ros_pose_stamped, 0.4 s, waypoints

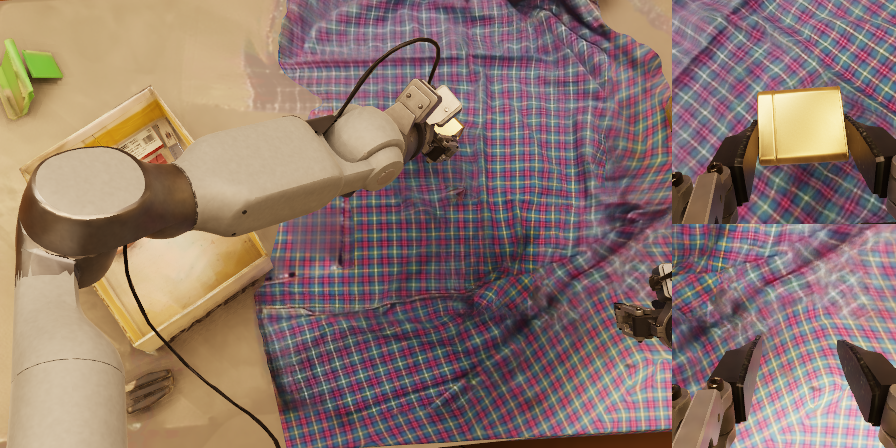R 283 -375 151, 30 3 -95, 8 -100 0, 51. L 565 -132 80, 37 -40 -84, -75 -66 -1, 52. Camera 146 28 1238, 23 0 -97, -1 -100 0
right_pose: {position: {x: 0.2829, y: -0.3751, z: 0.1510}, orientation: {x: -0.987, y: -0.041, z: -0.155, w: 0.008}}
right_gripper: {position: 0.0515}
left_pose: {position: {x: 0.5648, y: -0.1319, z: 0.0796}, orientation: {x: 0.873, y: -0.394, z: 0.263, w: 0.113}}
left_gripper: {position: 0.0516}

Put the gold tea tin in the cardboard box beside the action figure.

right_pose: {position: {x: 0.2828, y: -0.3749, z: 0.1510}, orientation: {x: -0.987, y: -0.040, z: -0.155, w: 0.009}}
right_gripper: {position: 0.0516}
left_pose: {position: {x: 0.5653, y: -0.1380, z: 0.0939}, orientation: {x: 0.871, y: -0.394, z: 0.267, w: 0.120}}
left_gripper: {position: 0.0392}
